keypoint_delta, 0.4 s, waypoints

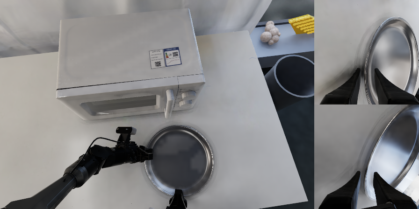R 74 756 -65, 15 78 60, 0 -61 79, 22. L -38 758 88, 64 75 18, 77 -61 -19, 23. Camera 781, 0 94 34, 100 0 0

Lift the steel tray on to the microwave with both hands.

R504502502502499501502505494 L498500502495503502502497500
